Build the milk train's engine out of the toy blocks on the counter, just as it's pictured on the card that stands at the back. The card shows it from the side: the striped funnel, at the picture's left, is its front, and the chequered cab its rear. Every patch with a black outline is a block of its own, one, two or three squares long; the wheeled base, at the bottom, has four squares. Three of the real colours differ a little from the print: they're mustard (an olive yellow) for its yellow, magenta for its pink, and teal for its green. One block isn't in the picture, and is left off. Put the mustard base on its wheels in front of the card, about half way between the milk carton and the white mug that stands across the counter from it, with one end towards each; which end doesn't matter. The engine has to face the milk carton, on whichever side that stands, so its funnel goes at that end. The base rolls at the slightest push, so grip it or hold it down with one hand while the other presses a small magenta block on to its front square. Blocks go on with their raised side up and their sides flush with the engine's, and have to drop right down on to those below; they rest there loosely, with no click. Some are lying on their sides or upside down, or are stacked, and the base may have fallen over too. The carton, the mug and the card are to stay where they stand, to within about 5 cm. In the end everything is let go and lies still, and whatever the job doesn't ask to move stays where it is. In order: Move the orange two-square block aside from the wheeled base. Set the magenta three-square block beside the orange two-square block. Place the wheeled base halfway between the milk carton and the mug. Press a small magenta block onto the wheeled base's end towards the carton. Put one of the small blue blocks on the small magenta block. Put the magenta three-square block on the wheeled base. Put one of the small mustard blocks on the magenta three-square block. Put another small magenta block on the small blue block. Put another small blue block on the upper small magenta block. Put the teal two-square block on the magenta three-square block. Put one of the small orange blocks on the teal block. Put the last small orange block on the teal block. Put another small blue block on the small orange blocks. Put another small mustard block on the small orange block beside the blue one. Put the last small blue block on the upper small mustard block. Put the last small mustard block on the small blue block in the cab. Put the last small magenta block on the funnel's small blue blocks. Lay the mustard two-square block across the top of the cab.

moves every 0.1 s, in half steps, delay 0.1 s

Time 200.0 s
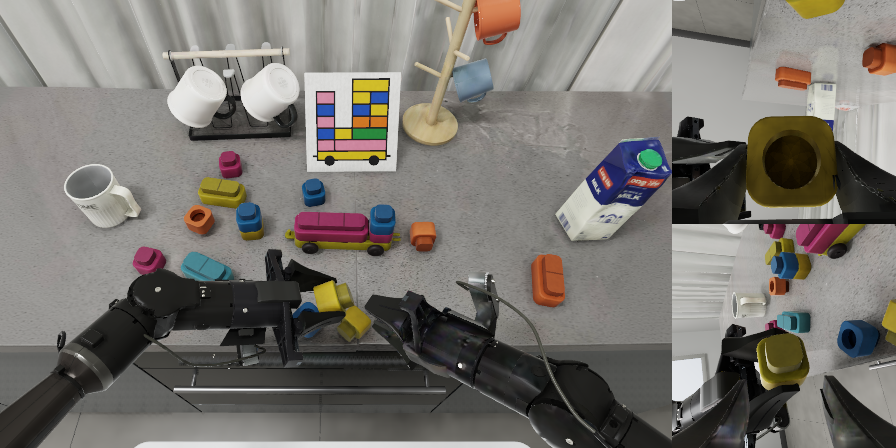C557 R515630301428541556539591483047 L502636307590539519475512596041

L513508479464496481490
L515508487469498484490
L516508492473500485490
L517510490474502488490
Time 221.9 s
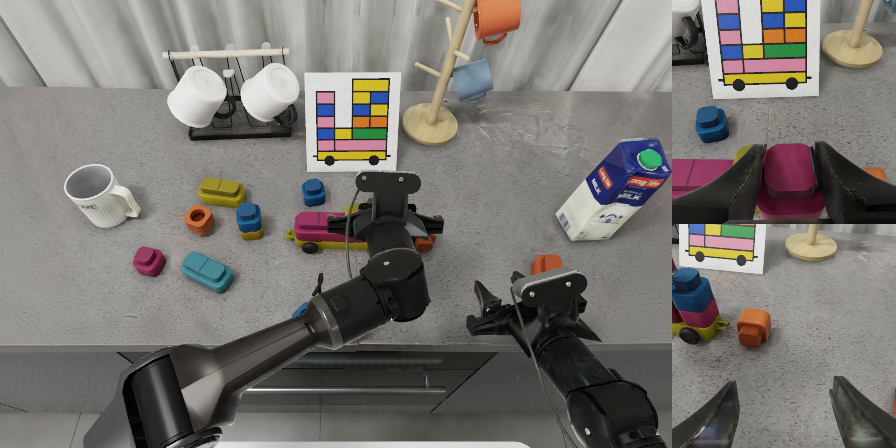C557 R562644320482545588598498521059 L519636348499552585600499501026

L519514507505508503490
L517508506507506504490
L515506506507506504490
L513506505507506504490
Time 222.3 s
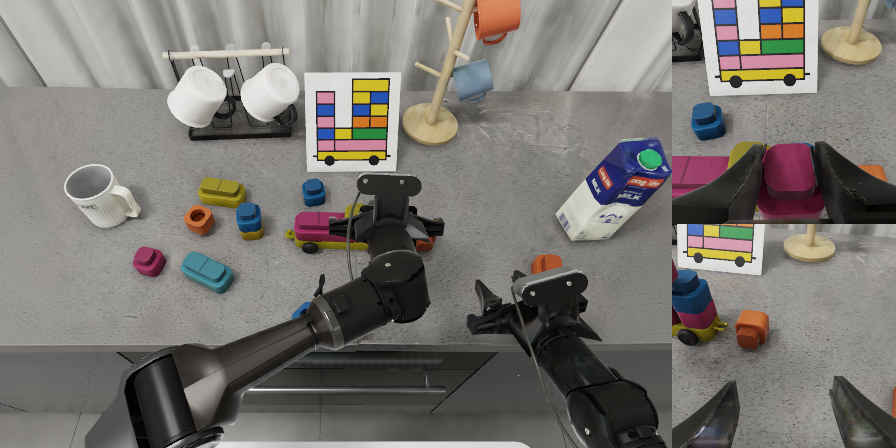C557 R562643320482544588598498521059 L519637348500552585600498501026

L513504505507506504490
L511504505505506503490
L508504502
hold
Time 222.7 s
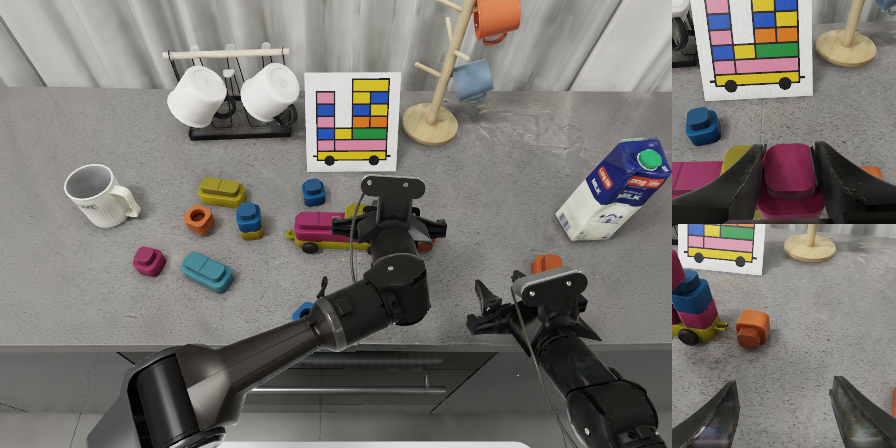C557 R562643320482544588598498521059 L521638349502550587600500498026

hold
hold
hold
L501502515
L502502527
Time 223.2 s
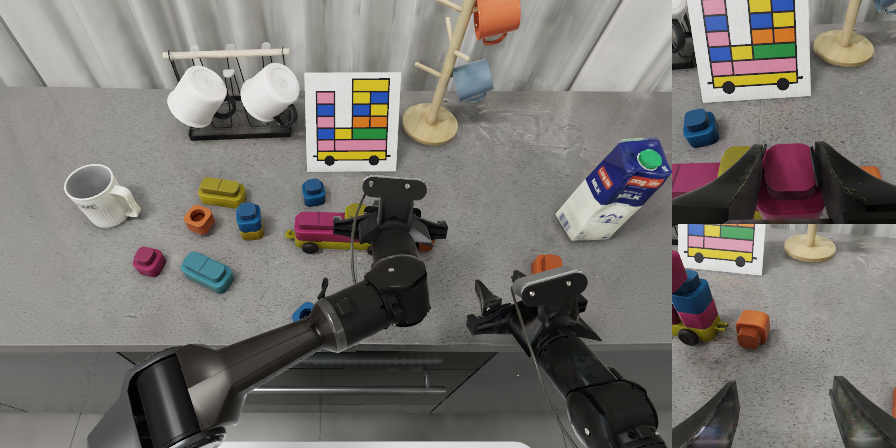C557 R562643320482544588598498521059 L521638349502550587600500498026

L502502533
L499498529
L498494524
L499494522
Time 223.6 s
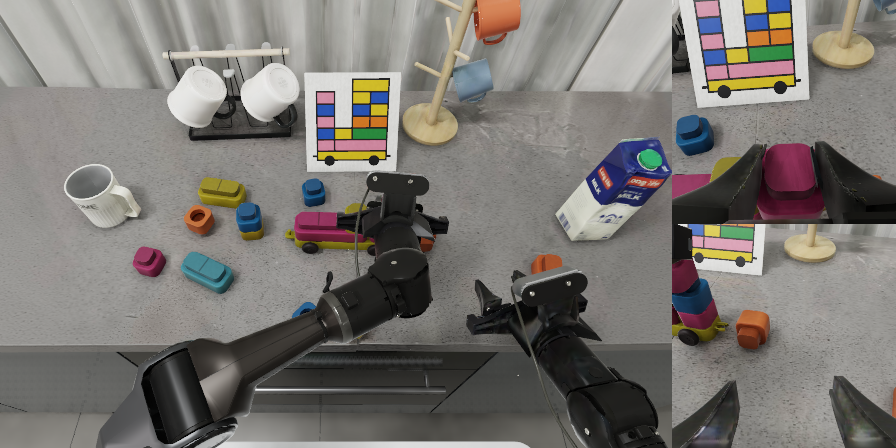C557 R562643320482544588598498521059 L522640353502549587600501497026

L499494522
L497496520499502496490
L494500515
L494504509
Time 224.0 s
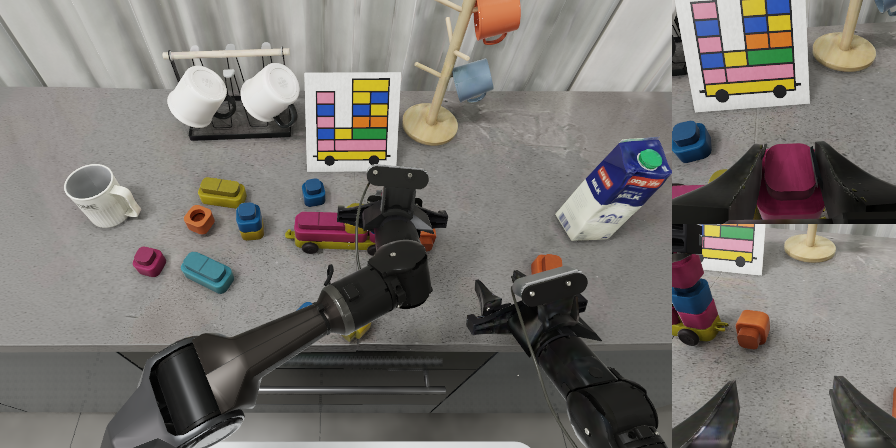C557 R562643320482544588598498521059 L523640356503549587600501497026

L493504504499500496490
L493494502499498494490
L493492502
L491492502
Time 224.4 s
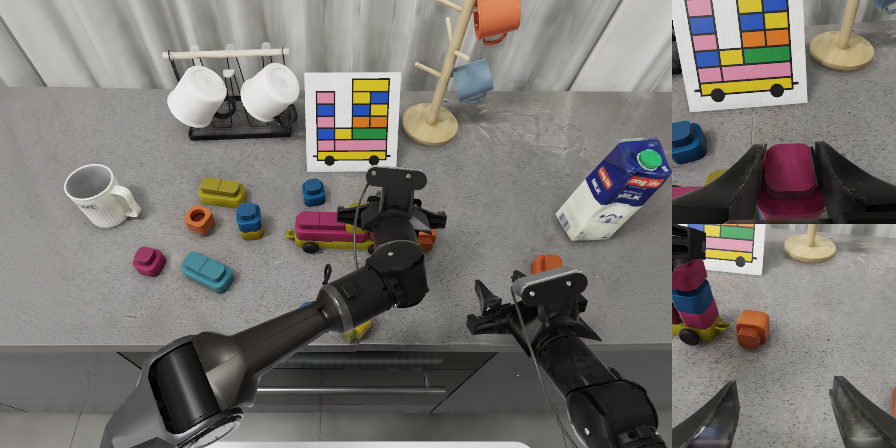C557 R562643320482544588598498521059 L523642356503549587600500496026

L491492502
L491492502
L491492502
L494494501
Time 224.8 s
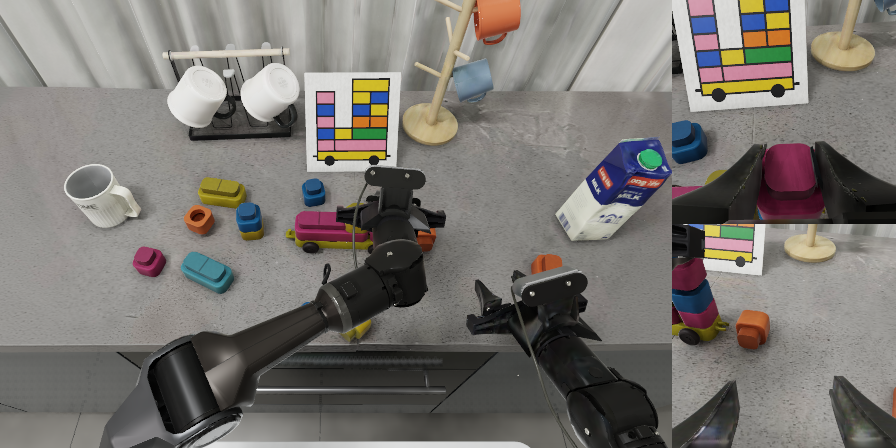C557 R562643320482544588598498521059 L522642356503549587600500497026

L498494500
L500494500
L500496500
L500494500
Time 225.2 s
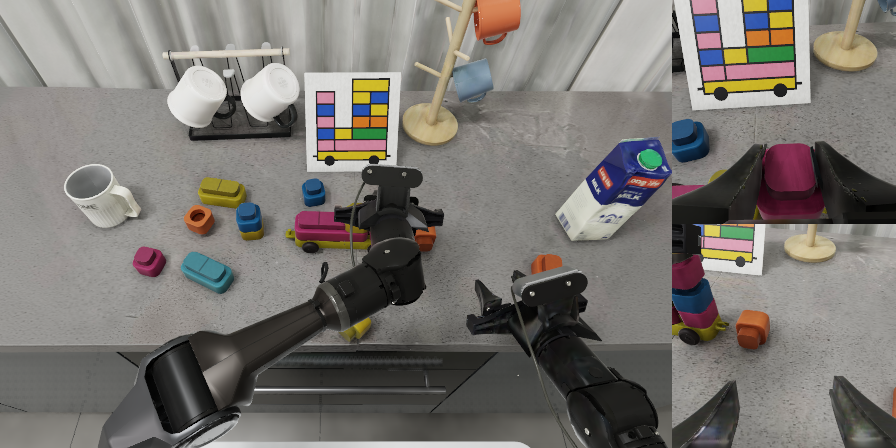C557 R562643320482544588598498521059 L522641356503550587600499497026

L500494500
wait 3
L502506500
L503510503499500504490
L505516503
L505520503
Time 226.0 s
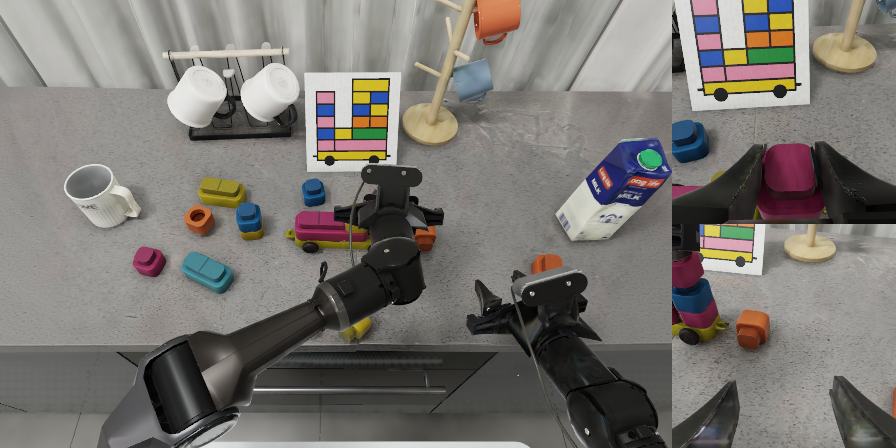C557 R562643320482544588598498521059 L522641356503550587600498497026

L503528503
L501530502
L501528502
L501524502
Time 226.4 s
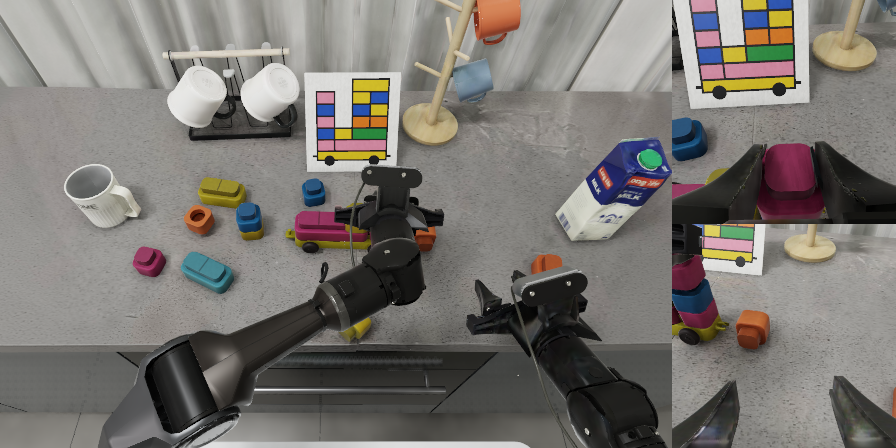C557 R562643320482544588598498521059 L522642356503550586600498497026

L501518502
L501516502
L501516502
L501516502
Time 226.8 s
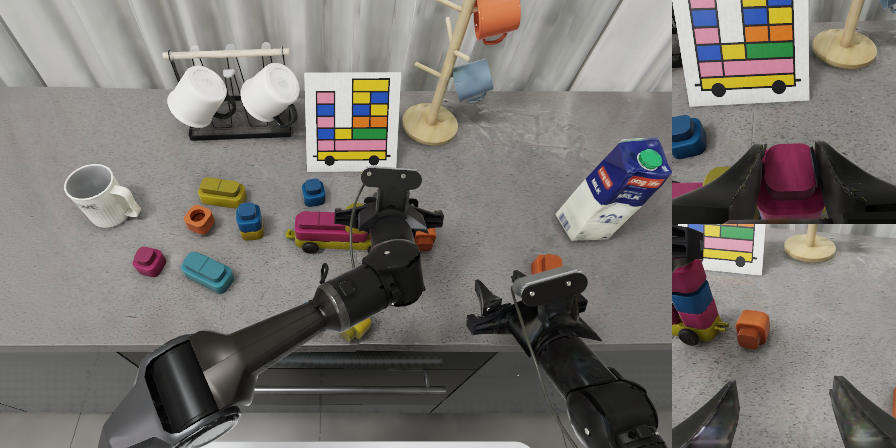C557 R562643320482544588598498521059 L522643356503550586600498497026

L501514502
L501512502
L500506500
hold
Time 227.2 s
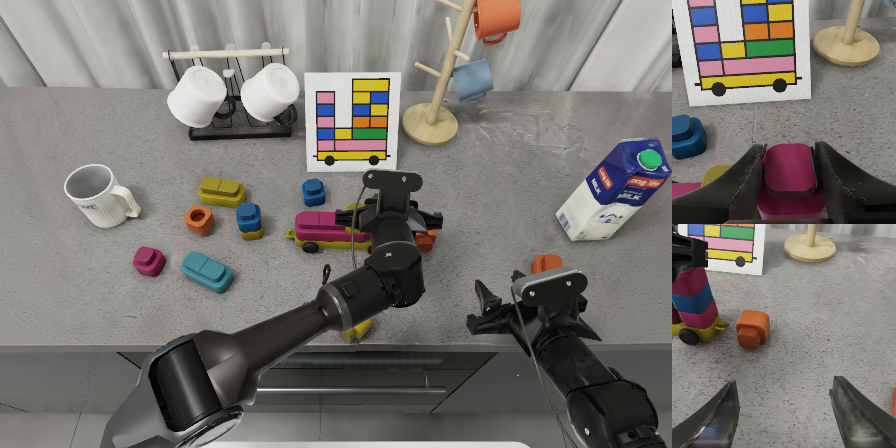C557 R562643320482544588598498521059 L522644357503550587600500497026

hold
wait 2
L498502500500500500520
L500502500500500500520
L500494500500500500516
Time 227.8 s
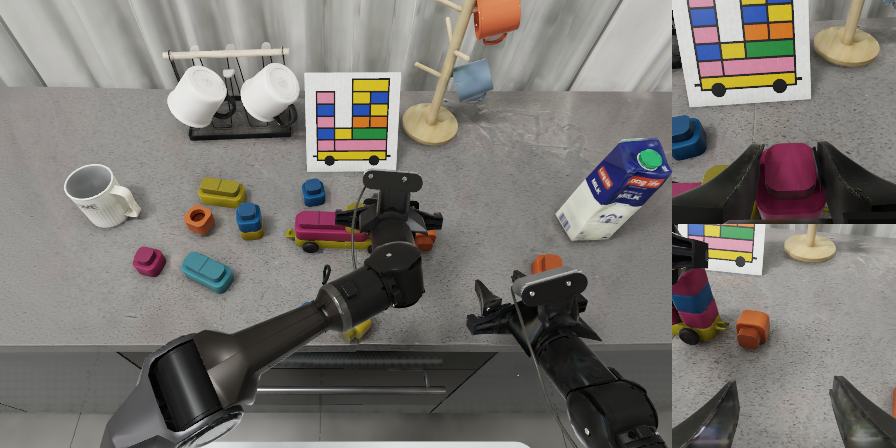C557 R562643320482544588598498521059 L522644357503550587600500497043

L498482500
R490488514496498499487 L499466485
R478476530494496501487 L499448471
R466466545492494500494 L471444476495498503500
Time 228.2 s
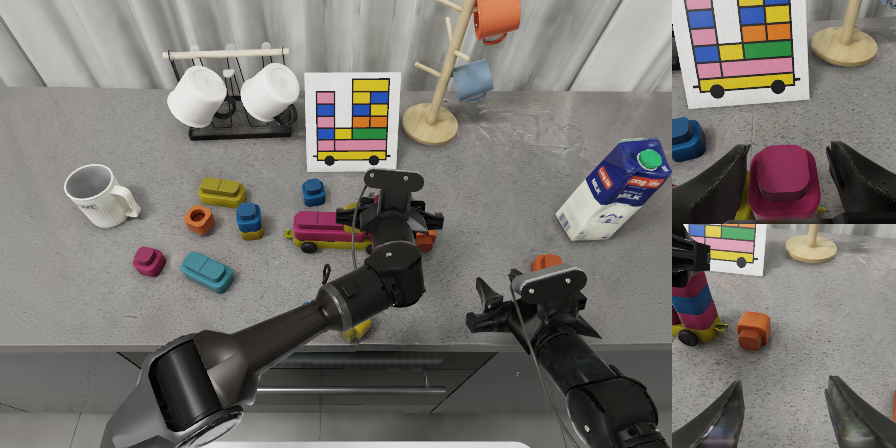C557 R560641322481545587597498522047 L522643356502550587600501497045

R458462554489494502500 L449442481490498506500
R461466552489494502500 L438446491488498507500
R456468553489496502500 L425458502483500510500
R454470553490496500500 L415468510479502511500
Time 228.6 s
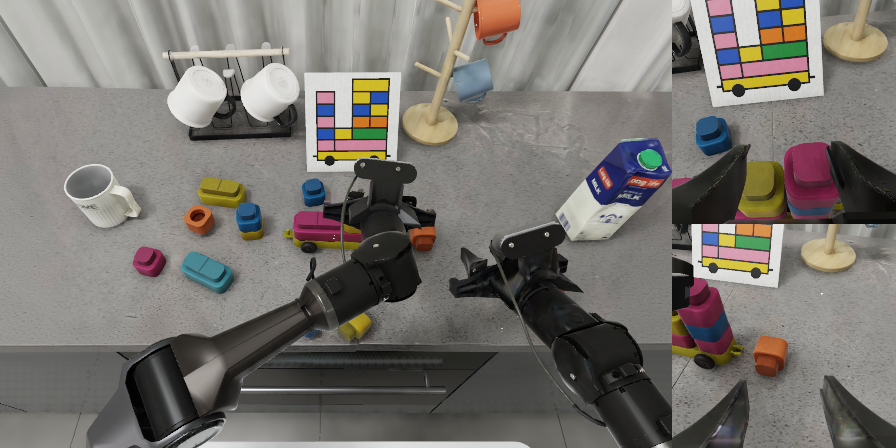C557 R553636332478551583597500526047 L514637354499556583600506497045

R450466554491496502500 L413472512478504513500
R450470554492496500500 L412478507477508511540
R448472553492496498500 L413482501477512511540
R446474551492498498500 L416488498475516508531
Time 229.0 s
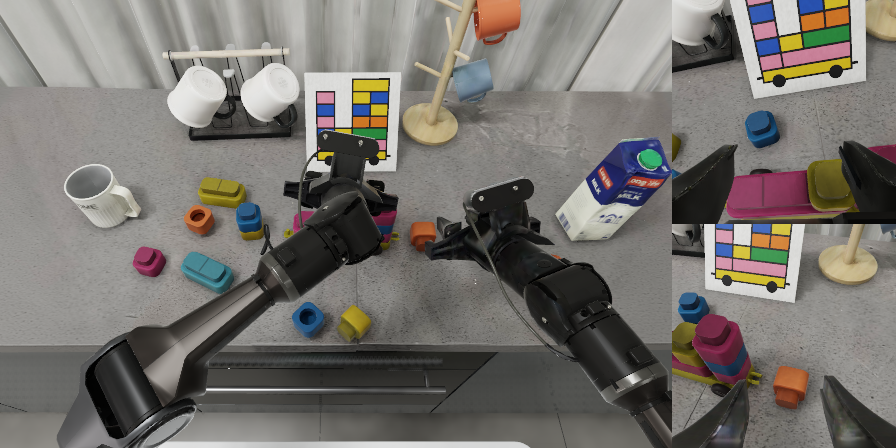C557 R543632342476556579596502528047 L499633356496566575599513494078

R445478548494498499500 L420502491475520508512
R445478546494500499500 L423512485476522506500
R445478546494500499500 L428518484477522503500
R444480542 L438522483480524497500
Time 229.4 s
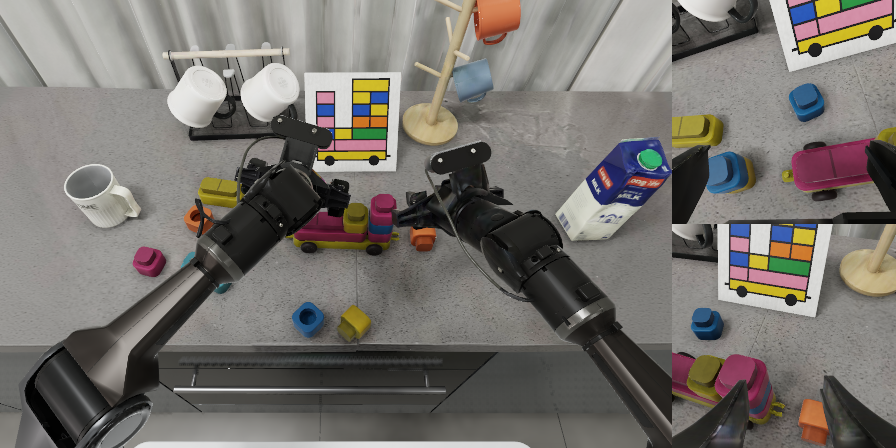C557 R532631353475560576595503530047 L482635354496576564597519484090

R445482538496502499500 L445526480483524494500
R446482536 L449532479483524492500
R469478519 L476522488490518489500
R470476515502502499500 L479522485493516488500
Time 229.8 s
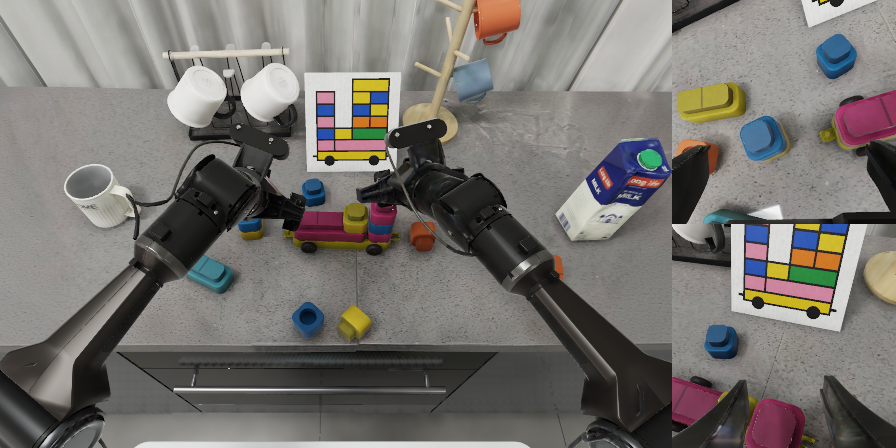C557 R521634361475564573596504529047 L468639350500583556595518473090

R465476518502502499500 L474528479494514484500
R453476526500504498500 L465534473492516484500
R470474513 L481524485496512485500
R471476509 L484522482497512479500
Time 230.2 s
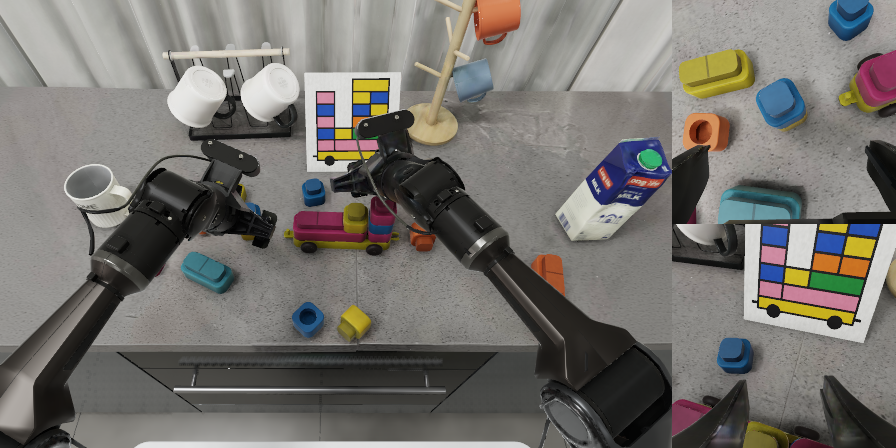C557 R511637367476566571596503529047 L459644345505586551593514467090

R464478512505504497500 L481522475498512475500
R455480518505506497500 L471528466499512471500
R451490515503506497500 L471518466506510468500
R454494511502508499500 L475508467512510466500
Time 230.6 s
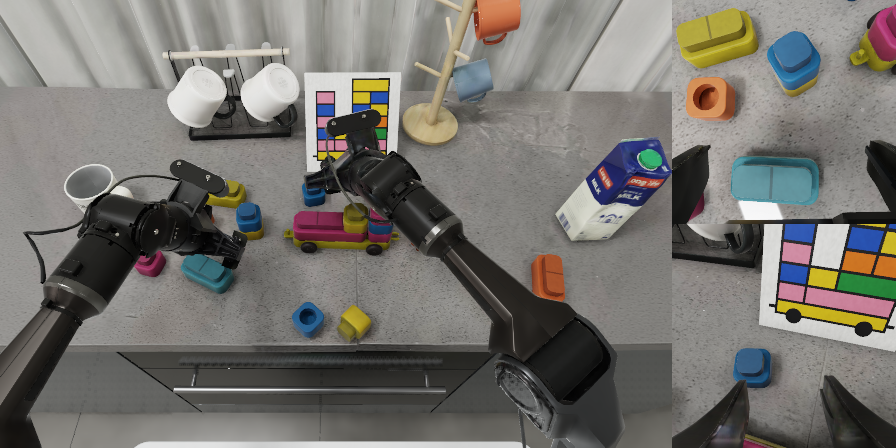C557 R501644372479568570596502527047 L450649337514587548592507461090

R461492509502508499500 L480500472516508467500
R481474504506508499500 L495496488515506471500
R498470501506506499500 L505502505514502477500
R508464502506504499500 L508508516511500482500
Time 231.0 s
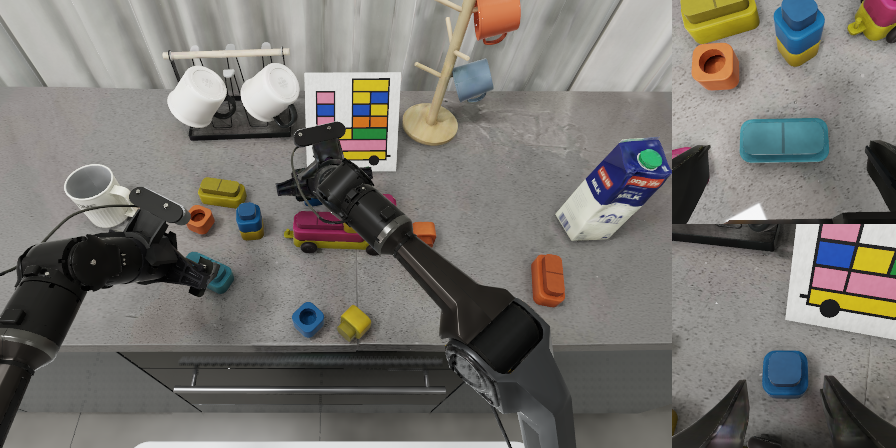C557 R492654374481571567597502525047 L443649329523582552590502457090

R512462501508504500500 L509512521510498484500
R513458499508504500500 L511510523508496483500
R513452499508504500500 L512508526508496483500
R511444498510502500500 L514506526506496483500
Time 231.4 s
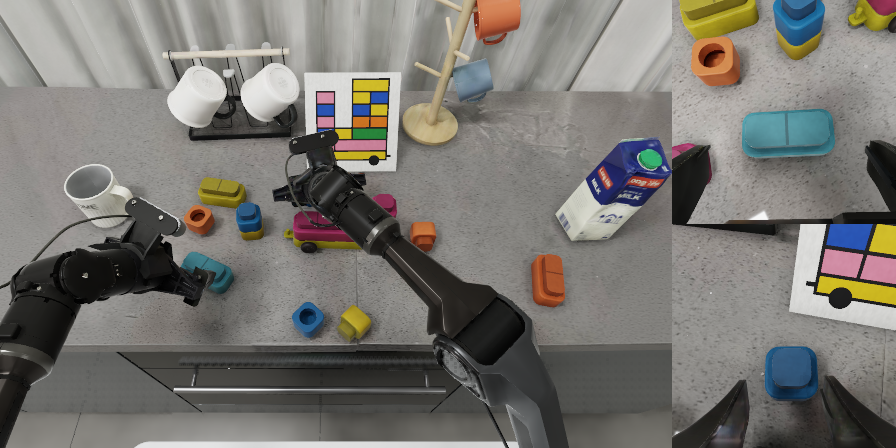C557 R490660375483573566597501524047 L442652329523581554589505455090

R513438497510502500500 L514504526506496483500
R515436497512502501500 L515502524506494483500
R515434497512502501500 L515502524506494483500
R513434497512502503500 L515502524506494483500
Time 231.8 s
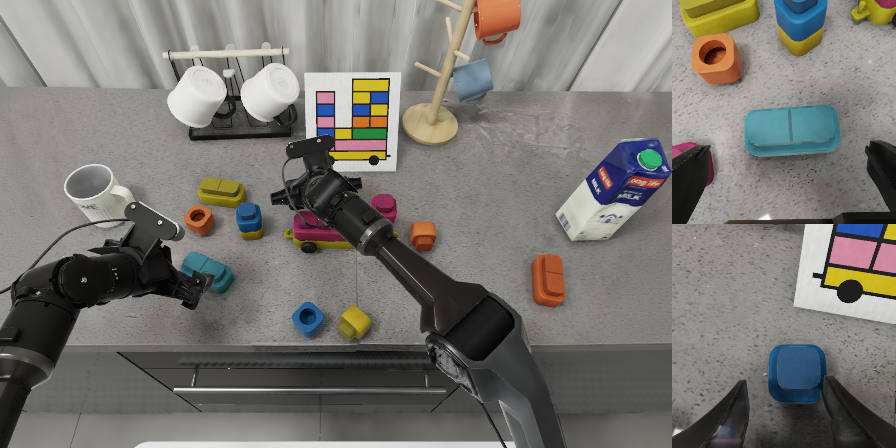C557 R489663376483574565597500525047 L441654328523580555589506454090

R515432497512502503500 L514502526505494481500
R515424496512502503500 L516498527505494481500
R517420496512502503500 L518496527505492481500
R518416494512502503500 L518496527502492482500
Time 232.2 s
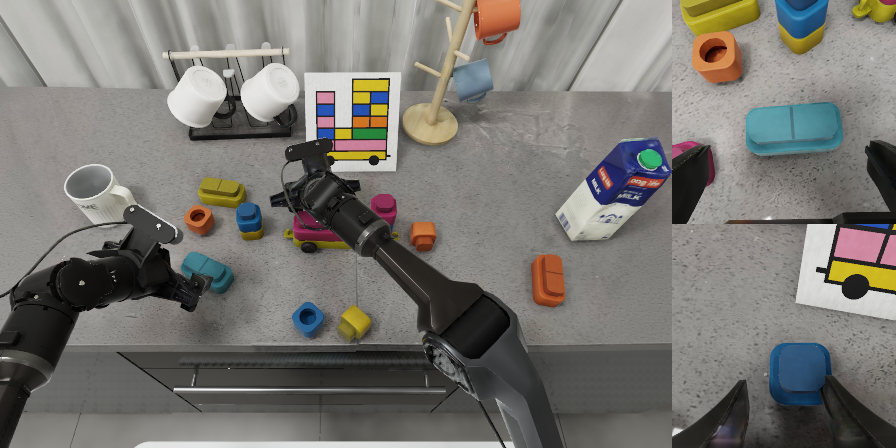C557 R489665376483574565597500525047 L441654328523580556588506454090

R518418494512502503500 L518496527502492482500
R520418493512504503500 L519496525502492482500
R518424492510504502500 L517496523502492482500
R516434494510502502500 L516496518500494484500
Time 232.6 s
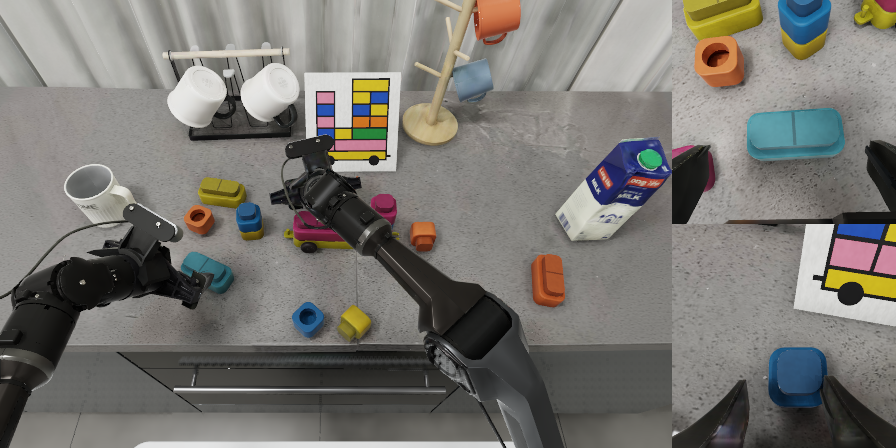C557 R490660376484572567597500524047 L441654330525578557589504455090

R509458496506500501500 L514496512501496488500
R505480497 L509496506499498494500
L503496503
R500504500
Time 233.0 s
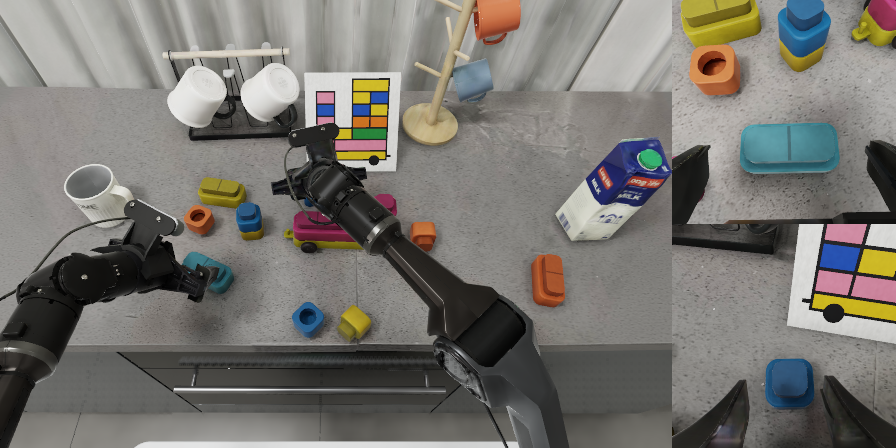C557 R491654376483570569597500523047 L443654332527577558590500457090

hold
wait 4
R493518511502500500490
R489532520501498502490
R489548526501498502495
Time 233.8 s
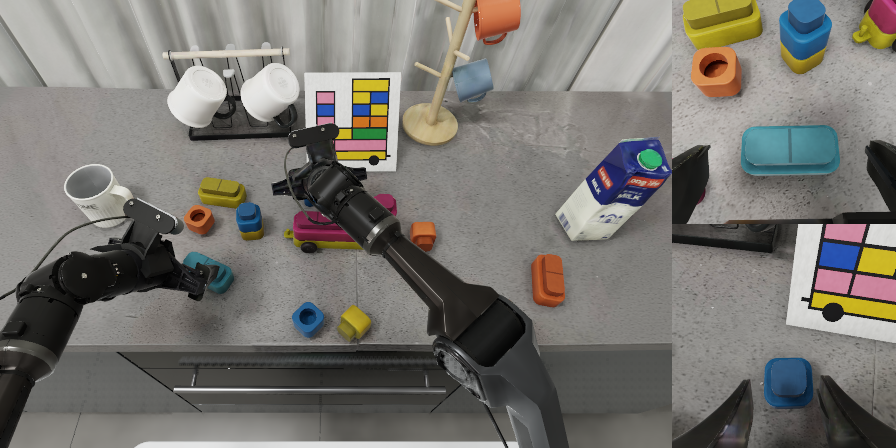C557 R490656376483570569597500524038 L443654332527577558591500457090

R493558529500500500500
R499554529
R504548526
R505532522
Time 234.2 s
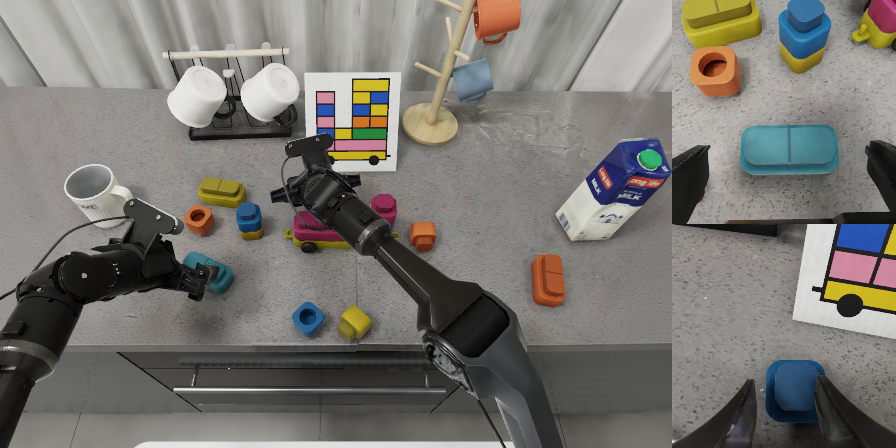C557 R489665379483571568597499525038 L443654332527577557590500457090

R504522517500504502500
R505512512
R506506510
R506498508500504502493
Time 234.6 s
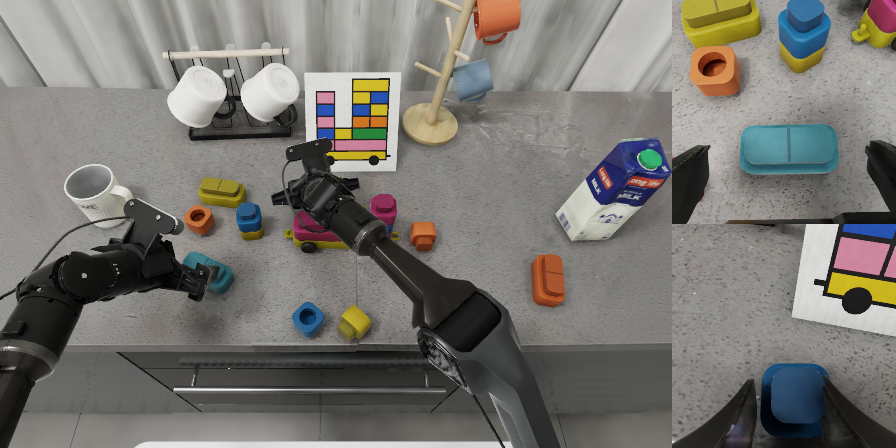C557 R489668381484571568597499525038 L443654332527577557590500457090

R507498506500502502493
R507500506
R507500506
R505500503
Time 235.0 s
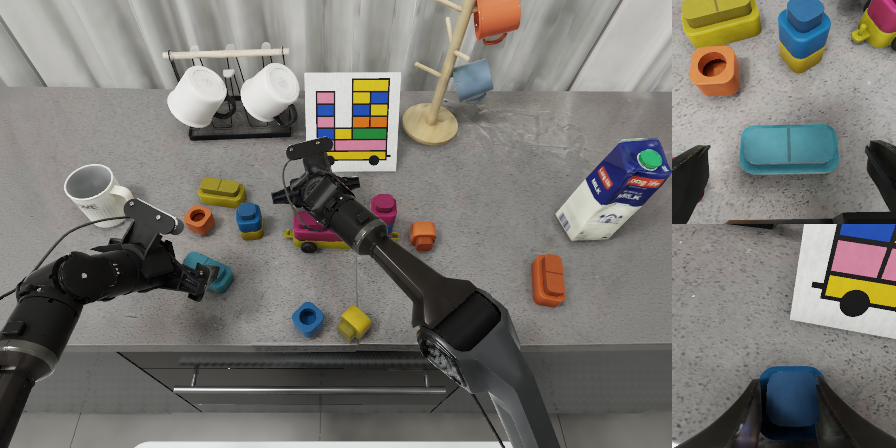C557 R489668381484571568597499524032 L443654332527577557590500457090

hold
hold
hold
hold
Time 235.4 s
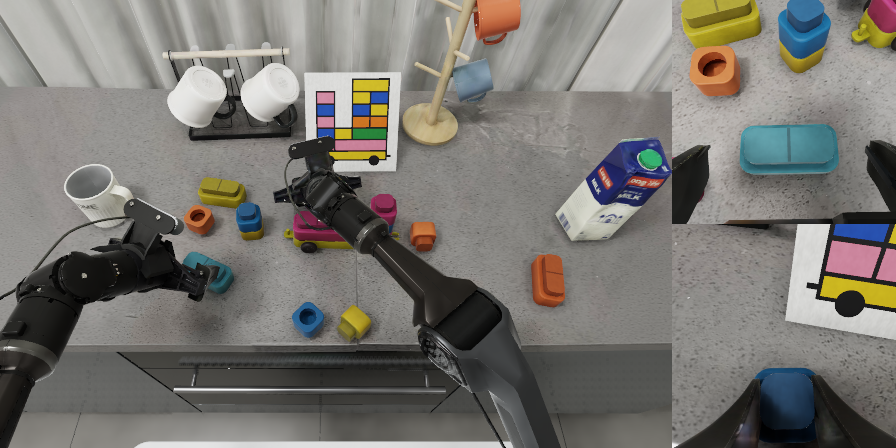C557 R490668382484571568597499524032 L443654332527577557590500457090

hold
R500500500502500500468
R500500500502500500468
R500500500500500500475
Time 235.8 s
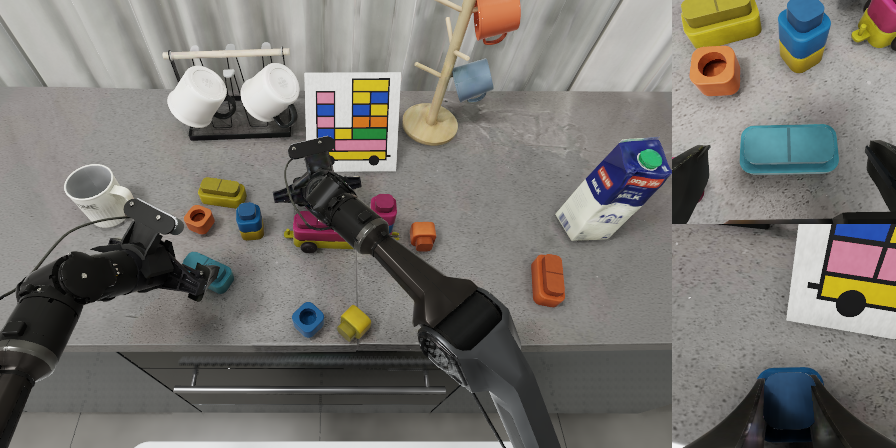C557 R490668382484571568597500524025 L443654332527577557590500457090

R500500500500500498475
R500500500500500498475
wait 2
R500480500
R500460502
R507430489500502500490
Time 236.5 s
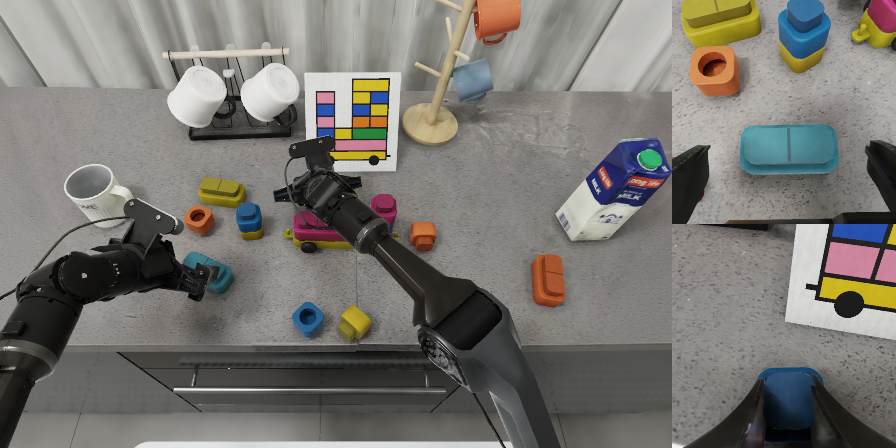C557 R490666382485571569597499523025 L443654332527577557590500457090

R512408474500504500490
R523396456500506500490
R529382441500508502490
R535382430501510502490
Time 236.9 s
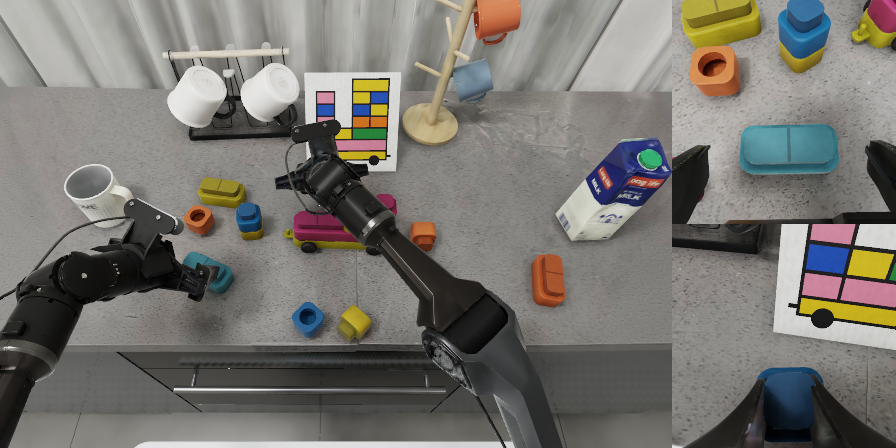C557 R494651378488571569598499519025 L443654332527577557590500457090

R543390424500512502490
R553408418500514502490
R562426416498514500490
R564450423499516498490
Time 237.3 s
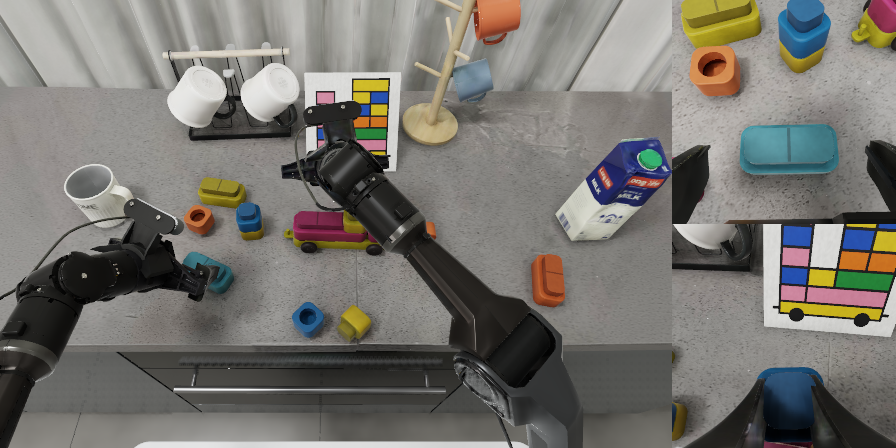C557 R501632365491571570599501512025 L443654332527577557590500457090

R562468433499514496490
R556482440499514496490
R554500445499512496490
R551512453499512496490
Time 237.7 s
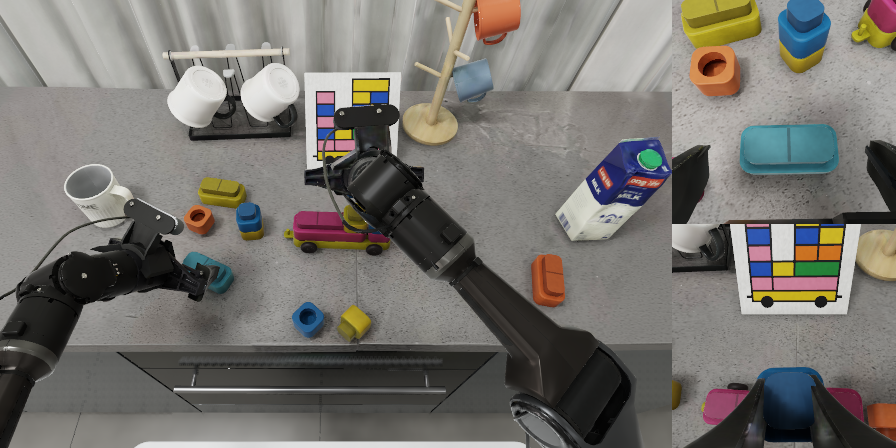C557 R512625353495570571600502505025 L443654332527577557590500457090

R544520461498510493490
R531522473499508494490
R518522484499504494490
R510532500498504493490
